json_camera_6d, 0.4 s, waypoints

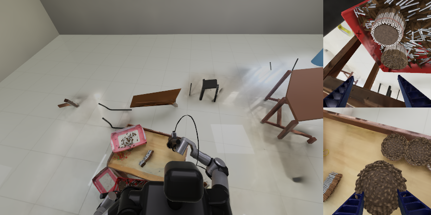R 88 346 1226, -24 17 95, 97 1 24, 48. L -220 751 1128, 54 37 76, -78 -13 62, 77. Camera 1302, -1 -64 -77
{"right": {"position": [0.088, 0.346, 1.226], "rotation": [-0.035, -0.985, 0.171, 0.970, 0.008, 0.245], "gripper": 0.048}, "left": {"position": [-0.220, 0.751, 1.128], "rotation": [-0.329, 0.918, -0.220, -0.776, -0.130, 0.617], "gripper": 0.077}}

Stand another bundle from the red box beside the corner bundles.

{"right": {"position": [0.102, 0.338, 1.244], "rotation": [-0.075, -0.990, 0.118, 0.985, -0.055, 0.164], "gripper": 0.005}, "left": {"position": [-0.229, 0.782, 1.133], "rotation": [-0.465, 0.859, -0.215, -0.778, -0.281, 0.562], "gripper": 0.078}}
